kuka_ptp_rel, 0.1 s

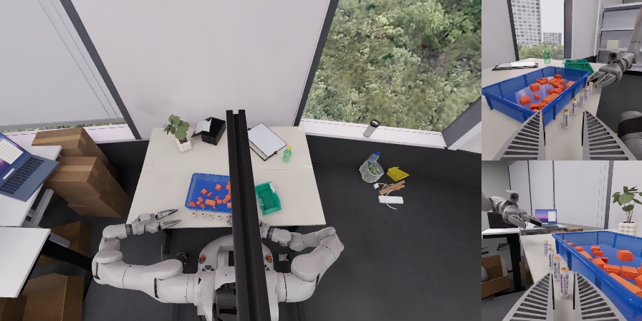R joints -12 -50 -132 -86 53 55 -1, 413 38 38, 38 92 -14, 92 -38 0, 31. L joints 31 80 98 -60 -93 -53 -78, 412 342 97, 40 -88 -27, -91 -41 0, 59. Camera -92 4 1378, 57 -2 -82, -1 -100 2

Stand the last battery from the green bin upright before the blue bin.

R: PTP_REL {A1 1.46, A2 -2.19, A3 -0.99, A4 -2.33, A5 -0.79, A6 -0.20, A7 0.14}
R: GRIP(31.3)
L: GRIP(59.4)
